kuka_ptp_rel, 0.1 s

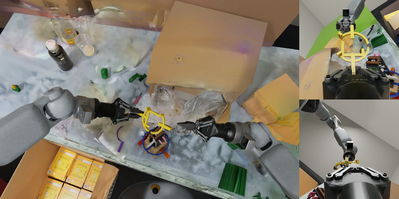R joints -66 28 7 112 38 45 -41, 340 -73 383, 13 96 25, 77 -26 59, 0. L joints -57 -27 112 -109 -46 -28 36, 397 49 331, 0 -88 -47, -78 29 -55, 10. Camera 151 36 1158, 34 -1 -94, -4 -100 0

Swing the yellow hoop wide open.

R: PTP_REL {A1 0.03, A2 0.01, A3 0.04, A4 -0.10, A5 0.07, A6 0.03, A7 -0.16}
L: GRIP(0.0)
